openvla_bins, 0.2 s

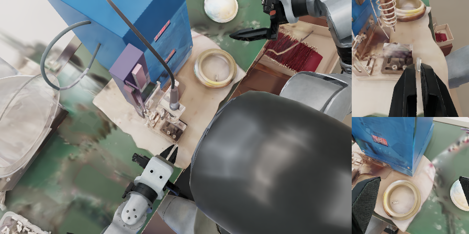R 122 -198 580, -80 -1 61, 20 -95 25, 82. L -4 72 653, 47 -69 55, 85 52 -8, 4. Camera 718, 0 -22 -98

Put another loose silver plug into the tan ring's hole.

128 128 128 128 128 128 255 147 116 130 134 135 114 0
